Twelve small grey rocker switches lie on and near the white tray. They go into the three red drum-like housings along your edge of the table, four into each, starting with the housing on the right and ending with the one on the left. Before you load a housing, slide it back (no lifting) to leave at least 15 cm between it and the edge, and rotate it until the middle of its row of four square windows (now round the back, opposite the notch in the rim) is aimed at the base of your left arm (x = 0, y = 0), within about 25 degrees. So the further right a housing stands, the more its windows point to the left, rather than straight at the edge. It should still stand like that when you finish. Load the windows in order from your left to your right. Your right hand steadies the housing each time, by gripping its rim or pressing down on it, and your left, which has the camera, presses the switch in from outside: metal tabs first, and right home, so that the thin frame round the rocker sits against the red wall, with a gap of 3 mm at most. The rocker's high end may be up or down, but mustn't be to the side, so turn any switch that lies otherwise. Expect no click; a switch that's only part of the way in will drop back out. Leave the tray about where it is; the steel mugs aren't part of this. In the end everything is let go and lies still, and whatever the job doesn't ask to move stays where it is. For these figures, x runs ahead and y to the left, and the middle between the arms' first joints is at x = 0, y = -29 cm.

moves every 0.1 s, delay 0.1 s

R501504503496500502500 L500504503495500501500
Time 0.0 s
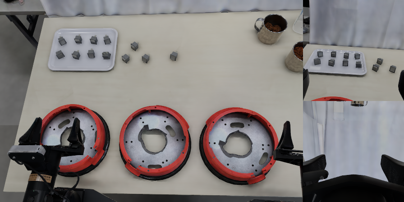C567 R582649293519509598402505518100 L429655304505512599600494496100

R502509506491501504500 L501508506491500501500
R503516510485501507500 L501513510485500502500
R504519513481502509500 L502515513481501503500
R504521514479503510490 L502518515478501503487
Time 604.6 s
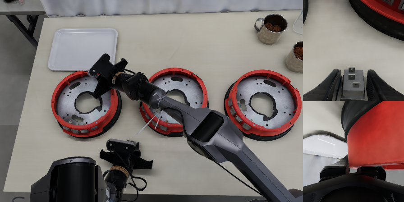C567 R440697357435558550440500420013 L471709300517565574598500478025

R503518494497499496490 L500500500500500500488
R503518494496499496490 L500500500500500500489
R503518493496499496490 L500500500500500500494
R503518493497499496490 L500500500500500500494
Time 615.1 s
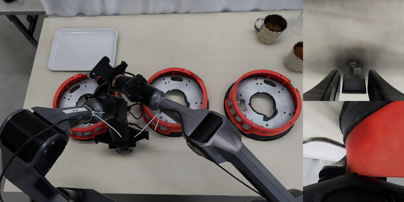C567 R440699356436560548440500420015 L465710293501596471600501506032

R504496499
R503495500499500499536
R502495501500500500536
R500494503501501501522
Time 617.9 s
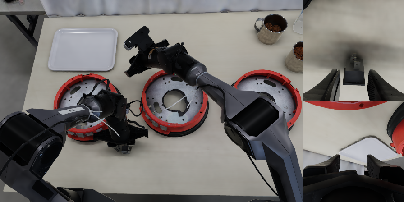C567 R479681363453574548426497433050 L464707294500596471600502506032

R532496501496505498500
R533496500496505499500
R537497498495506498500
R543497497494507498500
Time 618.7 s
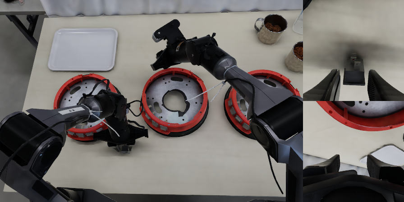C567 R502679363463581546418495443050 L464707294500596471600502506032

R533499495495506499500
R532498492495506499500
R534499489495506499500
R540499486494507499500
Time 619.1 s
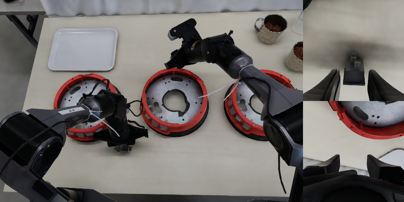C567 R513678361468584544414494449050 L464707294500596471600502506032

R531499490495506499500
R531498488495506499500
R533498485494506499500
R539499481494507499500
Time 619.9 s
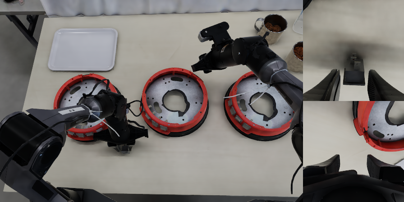C567 R534676352476589540408492462050 L464707294500596471600502506032

R528499483496505498500
R527499481496505498500
R529498476495505498500
R534498471494506498500
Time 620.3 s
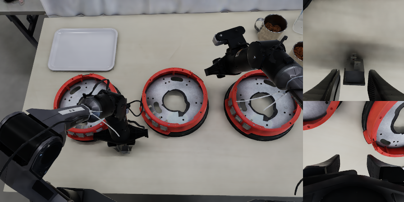C567 R544675346481591537405493468050 L464707294500596471600502506032

R525499479495505498500
R524498477496504498500
R526497473496504497500
R531496468496505496500
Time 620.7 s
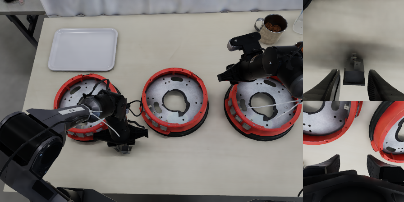C567 R553673339485593535404494474050 L464707294500596471600502506032

R523498476497504497500
R521496476498503496500
R520495476498502495500
R520494475499502495500
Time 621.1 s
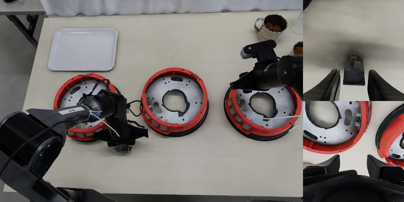C567 R560671331490593534403498477050 L464707294500596471600502506032

R518495477499502495500
R515496481499502496500
R513497485499501496500
R511497488499501497500
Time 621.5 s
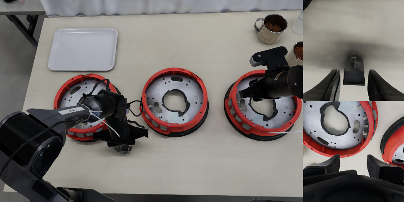C567 R565669325495594535403503478050 L464707294500596471600502506032

R509497490499501497500
R508498490
R507498491499501497500
R507498491499500497500
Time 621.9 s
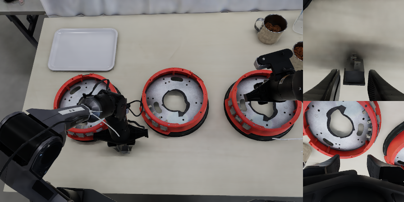C567 R567667323498593536403506478050 L464707294500596471600502506032

R507498491500500497500
R504500493
R503501496
R502502498
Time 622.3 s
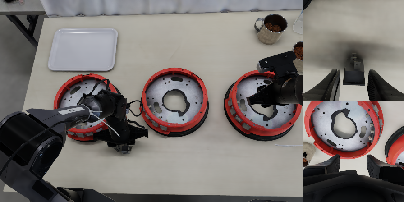C567 R569666321500593537403509478050 L464707294500596471600502506032

R501502498
R501502498
R501501498
R501501499
hold
L500491501
L501483501
L498476499507500504505
L495474496513499509505
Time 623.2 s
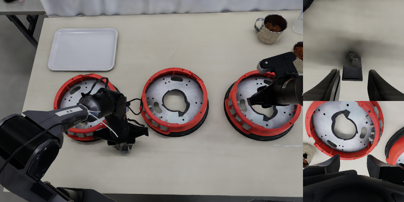C567 R569666321500593536403509478050 L465703295500597474600501506035

L495481494518498509506
L494490492520498509500
L498496492522498505505
L503499494524499501500
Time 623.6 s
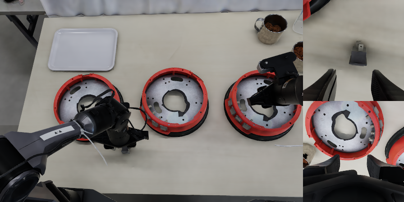C567 R569666321500593536403509478050 L464697293490599496599510508042

L506502492523500496500
L507504489521501493500
L505504490515501494500
L502505492509501496500
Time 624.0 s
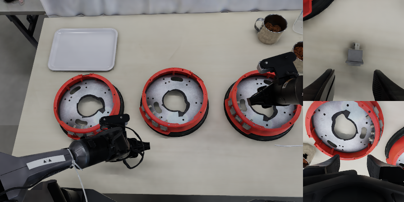C567 R569666321500593536403509478050 L465697291494598520600504509043

L500506493505501498500
L498507492503502499500
L497507492
L497507493502502500500
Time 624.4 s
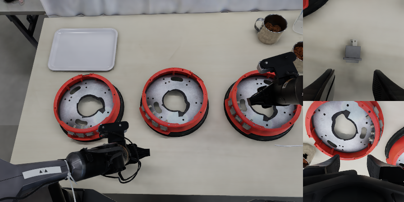C567 R569666321500593536403509478050 L465699289496597525600502508043

L497507493
L497506494
L498504496
L498503497
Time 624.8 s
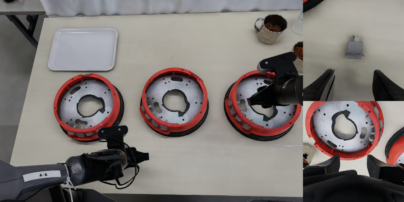C567 R569666321500593536403509478050 L465700287497596527600502507043

L499502498
L499502498
L498502498
L499502498
L499502498
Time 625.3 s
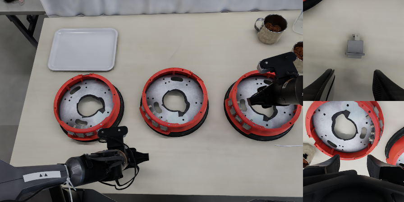C567 R569666321500593536403509478050 L465701287497596527600502507043

hold
hold
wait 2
L500504503499501500500
L500508506498501500500
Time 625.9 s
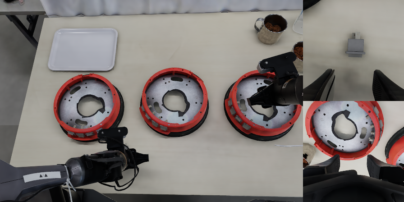C567 R569666321500593536403509478050 L465701287497596527600501506043

L500511508496502500500
L500513509495502501500
L499514506496501501496
L500513504
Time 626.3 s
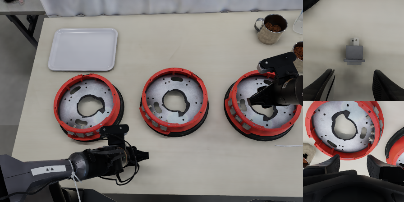C567 R569666321500593536403509478050 L465705289497597523600502503042

L501511503
L499511502
L498508502
L498508502
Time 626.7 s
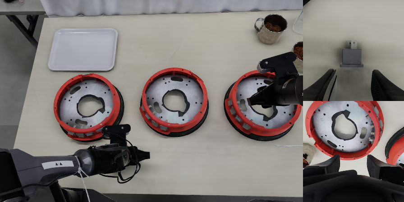C567 R569666321500593536403509478050 L465707289498597522600501503040

L498509502
L497509501
L497506501
L498503501
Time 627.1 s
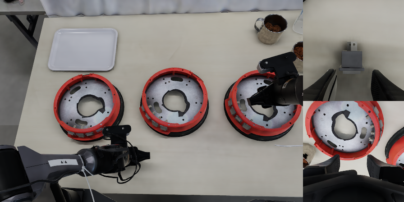C567 R569666321500593536403509478050 L465709289498597522600501503040

L498502501
L498502501
L498502501
L498501501
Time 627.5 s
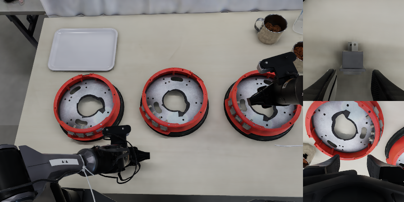C567 R569666321500593536403509478050 L465710289498598522600501503040

hold
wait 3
L501500501
hold
L501500501500501500495
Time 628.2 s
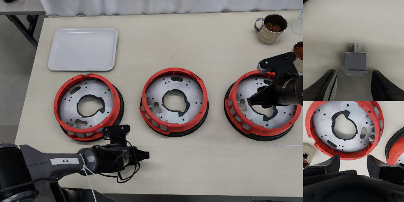C567 R569666321500593536403509478050 L464710290497598522600502504040

L501500501500501500495
hold
L502500501
L502499501
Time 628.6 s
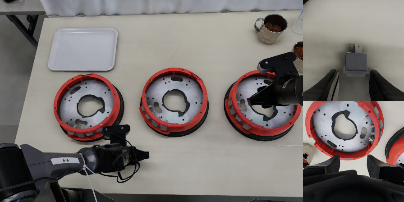C567 R569666321500593536403509478050 L464710290497598522600502504035

hold
L501500500500500499494
L500500500500500500494
L500500500500500500488
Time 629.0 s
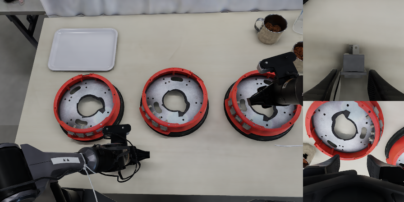C567 R569666321500593536403509478050 L465710290498598522600502503030

L499500500500500500488
L499500500500500500488
L499500500500500500488
L500500499500500500494
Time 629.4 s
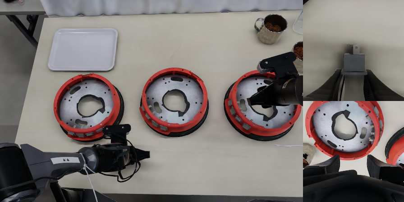C567 R569666321500593536403509478050 L465710290498598522600502503024

L500500499500500500494
L500495499500500500494
L499491500500499500504
L500492500
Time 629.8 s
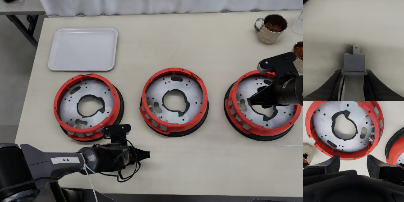C567 R569666321500593536403509478050 L465710290498598522600501503024

L500494501
L500496501
L501496501
L501496501
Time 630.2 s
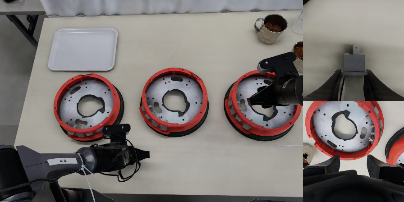C567 R569666321500593536403509478050 L465709290498598521600501503024

L501496501
L501497501
hold
hold
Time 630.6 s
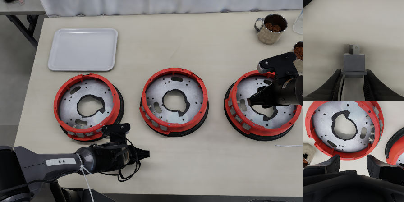C567 R569666321500593536403509478050 L465708290498598522600501504024

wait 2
R493498511501499500500 L499488502500498500500
R485495523502497500500 L497477505500495500500
R477493533504496500500 L493475507500491501500
R471491537506494501500 L489479508499487502500
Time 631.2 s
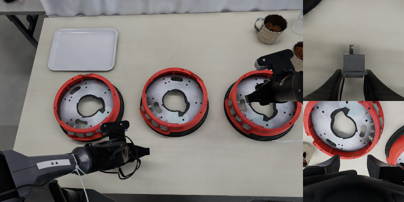C567 R566667325500593536403509477050 L465702292498597522600501508024

R469490538506494501500 L488482508499485502500
R478492529506496501500 L491489505499489502500
R476492528506496501506 L491491505499488501500
R471493529506495501506 L490491506499487501500
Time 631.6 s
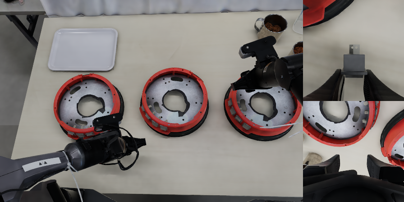C567 R559666334498592539404509473053 L462697294492597521598503521024

R464492534507494501500 L489489508500484501500
R473493526506496501500 L492492505500488501500
R472494525506496502500 L491493505500488501500
R468494526506496502500 L490493505499486501500
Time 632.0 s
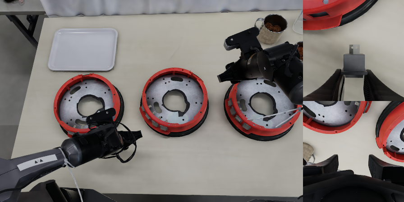C567 R550665341495591542406510469055 L459694296489597520594504534024

R461494530506495502500 L488491507499484501500
R470494522505496502500 L491493505500488500500
R469495520505496502500 L491498504500488500500
R464495521506495502500 L490502505500487501500
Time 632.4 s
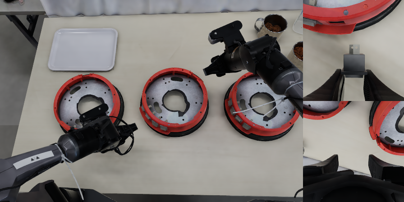C567 R541666347492589544407509465055 L456692298486597517588505546024

R458495524507494503500 L488504507499485501500
R467495518506495503500 L491504505499489501500
R466495517506496503500 L493510504499493501500
R462495517506496503500 L495515504499497501500
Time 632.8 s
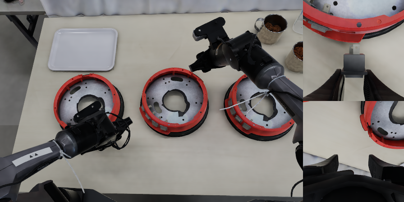C567 R530667352489588547408509461055 L453692299484597516582505557024

R455496519506495503500 L495520506
R465496514505495503500 L496516505
R465496512505495503500 L496511504
R460496512506495503500 L496507504
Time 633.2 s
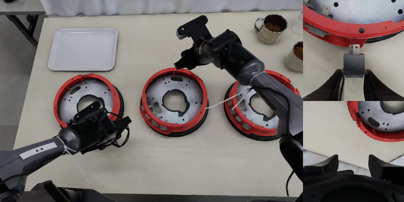C567 R520668356485586549410509457055 L453696301485598515581504558024

R453497514506495504500 L495506504
R463496510505496504500 L496506503
R463497508505495504500 L497505502
R459497508505495504500 L498504501
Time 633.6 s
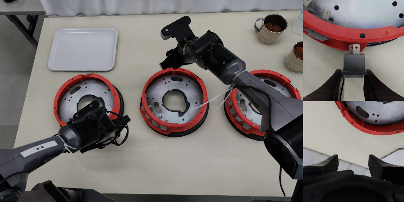C567 R509670358481584550412508454055 L452696301484598514581505559024

R452498509506495504500 L498504501
R462497505505496504500 L498505501
R462497503505495504500 L498505502
R458497503505495504500 L498504501
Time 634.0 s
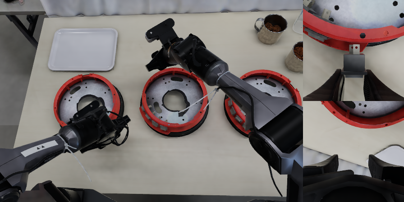C567 R497672359477583552414507450055 L452697301483598514581505559024

R452498503505494505500 L498502501
R463497501505495504500 L498501500
R462497499504495505500
R458497498505495505500
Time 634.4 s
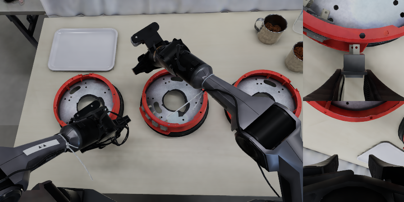C567 R486674359473581552416506446055 L451697302483598514581506558024

R452498498505495506500
R462497497504496505500
R462498495504495505500
R459499494505495505500
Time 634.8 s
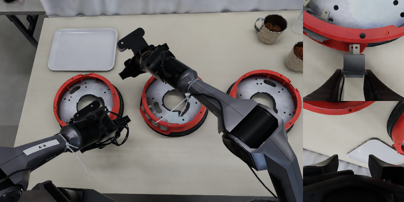C567 R475677357468579552418504443055 L451697302483598514581506558024

R453500493505494506500
R463498494504495505500
R465499492504495504500
R466499492504496505500
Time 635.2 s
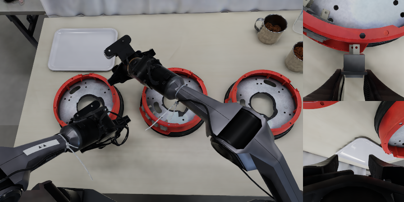C567 R465680354463577552420503440055 L451697302483598514581506558024

R467500492504496505500
R470499492503496505500
R475499493503497504500
R479498496503497504500
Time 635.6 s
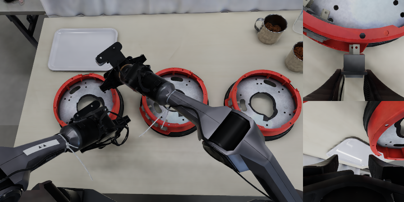C567 R458683352460576552422502438055 L451697302483598514581506558024

R482498497503498504500
R483497497503498504500
R484496497503498504500
R486497497503498503500
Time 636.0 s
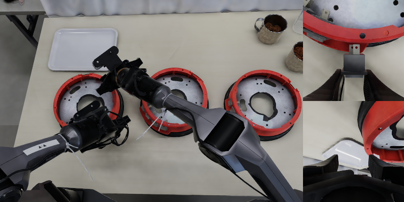C567 R455686351459575552422501437055 L451697302483598514581506558024

R488497498503498503500
R489498498503498503500
R490497498502498503500
R492496498502498502500
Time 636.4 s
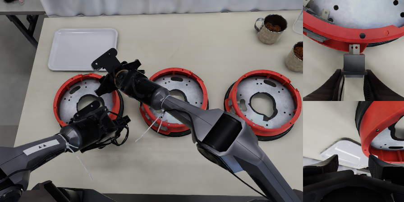C567 R454687351458574553422501437055 L451697302483598514581506558024

R493497497
R493496497
R493496497
R493496497
R494496497
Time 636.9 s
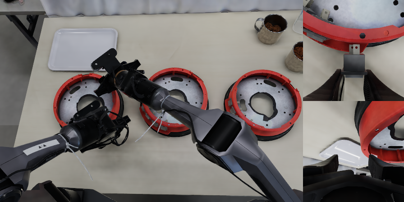C567 R453686351457573553423501436055 L451697302483598514581506558024

R496497498
R498498499
hold
hold
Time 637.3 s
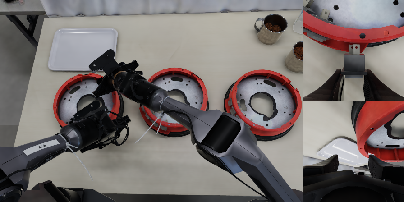C567 R452686350456573553424501436055 L451697302483598514581506558024

hold
R499507502
R497516504
R496524506
R496527506
R497517506
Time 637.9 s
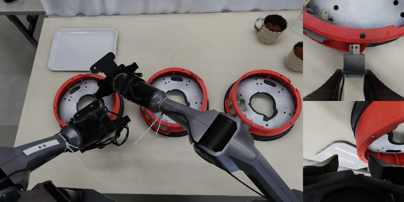C567 R451693351457573553424502435055 L451697302483598514581506558024

R497511507
R497508507
R497506507
R498506506500501501485
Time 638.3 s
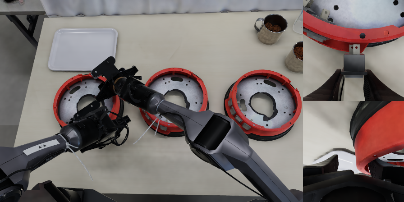C567 R450698352457573553424502435055 L451697302483598514581506558024

R499505505500501501485
R499501504500501501474
R500499504500501501481
R500499504500501501491
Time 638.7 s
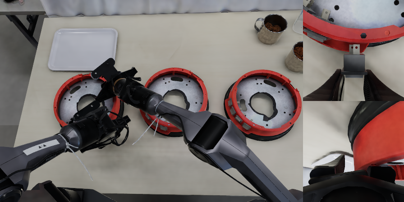C567 R449699351456573552424501434024 L451697302483598514581506558024

R503499505
R503499505
R503499505
R503499505500501501495
R503500504500501501495
R503500504
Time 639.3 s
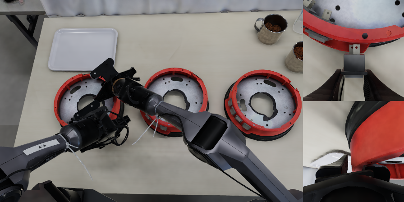C567 R449699351455572552424501435019 L451697302483597514581506558024

R503501504
R503501503
R503501502
R502501501500501499494
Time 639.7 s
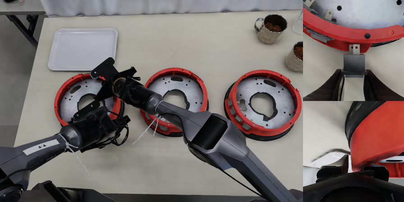C567 R449699352455572553424500435019 L451697302483597514581506558024

R502502501500501499494
R502502500
R502502500
R501502500
